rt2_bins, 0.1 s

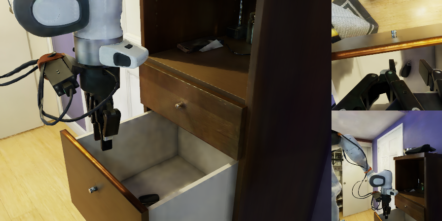R 365 -71 132, -4 -1 -100, 9 100 -1, 39. Camera 124 -642 513, 51 73 -46, 82 -57 0

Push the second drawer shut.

0 122 126 126 128 128 131 139
